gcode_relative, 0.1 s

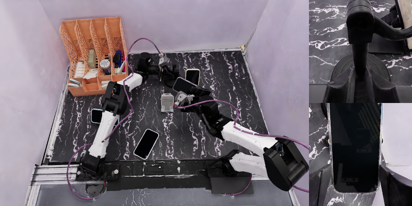R 327 -163 163, 90 32 -30, 42 -39 82, 76. L 529 -82 58, 1 -99 -13, -100 -1 -1, 16. Camera -183 17 957, 50 1 -86, -2 -100 -3

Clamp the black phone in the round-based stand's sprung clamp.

T1 G91 G1 X7.2 Y5.4 Z-2.1 A-3.2 B-1.3 C2.6 S35.0
T2 G91 G1 X0.3 Y-0.2 Z-0.3 A0.0 B0.0 C0.0 S0.0
